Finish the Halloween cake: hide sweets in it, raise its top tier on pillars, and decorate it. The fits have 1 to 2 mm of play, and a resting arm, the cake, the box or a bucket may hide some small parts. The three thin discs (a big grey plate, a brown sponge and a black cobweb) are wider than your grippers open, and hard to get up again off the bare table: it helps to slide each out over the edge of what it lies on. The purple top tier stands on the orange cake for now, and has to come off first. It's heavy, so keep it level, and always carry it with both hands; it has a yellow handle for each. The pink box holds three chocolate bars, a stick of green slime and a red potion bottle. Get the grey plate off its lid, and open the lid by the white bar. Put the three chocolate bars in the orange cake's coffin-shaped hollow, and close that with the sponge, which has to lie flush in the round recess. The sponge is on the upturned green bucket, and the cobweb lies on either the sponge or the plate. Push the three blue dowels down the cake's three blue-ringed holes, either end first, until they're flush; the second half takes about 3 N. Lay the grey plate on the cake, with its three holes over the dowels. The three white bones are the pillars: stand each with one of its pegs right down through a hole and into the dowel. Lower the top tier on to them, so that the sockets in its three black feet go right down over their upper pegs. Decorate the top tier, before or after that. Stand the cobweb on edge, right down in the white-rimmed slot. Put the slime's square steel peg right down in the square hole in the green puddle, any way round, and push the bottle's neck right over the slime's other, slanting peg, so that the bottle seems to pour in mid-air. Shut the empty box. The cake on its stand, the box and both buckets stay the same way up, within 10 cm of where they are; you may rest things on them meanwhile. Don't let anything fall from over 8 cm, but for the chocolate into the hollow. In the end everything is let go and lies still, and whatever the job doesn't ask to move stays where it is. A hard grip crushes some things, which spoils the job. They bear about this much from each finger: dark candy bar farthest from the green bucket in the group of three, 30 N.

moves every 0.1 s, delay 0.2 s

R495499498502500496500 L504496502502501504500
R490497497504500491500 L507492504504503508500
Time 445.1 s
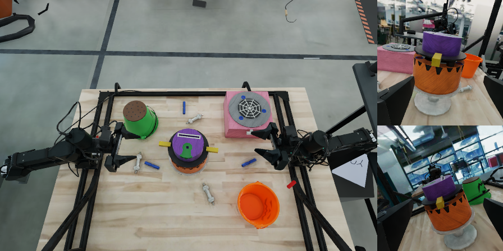C564 R558670316402488513508538592080 L452678314600502496497485401080

R487495496505500490500 L508489504505504509500
R490496497504500492500 L506493503503503507500
R491497498504500492500 L507493503503503508500
R489496497505500491500 L508491504504504509500
R487497496505500489500 L509490504505504510500
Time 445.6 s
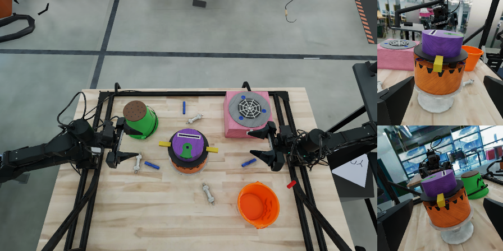C564 R553668315401502512512531594080 L456674316598516493494489401080

R491497497504500492500 L506494503503503507500
R492497498504500492500 L506494502503503507500
R490497497504500491500 L506493504503503508500
R489497497504500491500 L507491503504503508500
R490498497504500492500 L506492504503503507500
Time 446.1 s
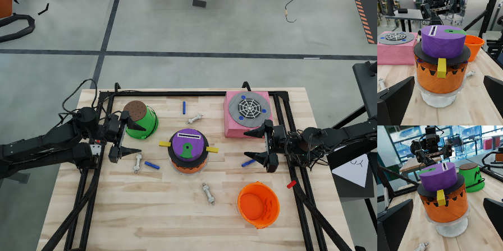C564 R548666313402517512516522596080 L459670318595530488489495401080

R492498498504500493500 L506493503503503507500
R493498498503500493500 L505494504503502506500
R493499498503500493500 L504495502503502506500
R493497498503500494500 L504495502502502505500
R494498499503500495500 L504495502502502505500
